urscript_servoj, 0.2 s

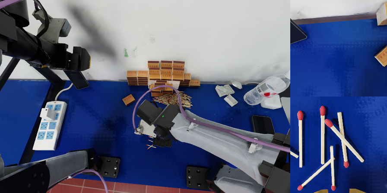R joints 56 87 48 -49 0 -26, 136 -31 30, 2 3 -100, 99 -13 2, 10. L joints 12 78 99 -84 7 12, 277 270 303, 47 -2 -88, -3 -100 0, 93. Camera 19 -5 628, 44 9 -89, 11 -99 -5
servoj([0.9741, 1.5157, 0.8313, -0.8483, 0.0001, -0.4617]) # right
rq_move(228) # right
servoj([0.2122, 1.3595, 1.7226, -1.4613, 0.1162, 0.2065]) # left
rq_move(0) # left

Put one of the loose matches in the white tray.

servoj([0.9682, 1.5759, 0.8533, -0.8521, -0.0030, -0.4593]) # right
rq_move(227) # right
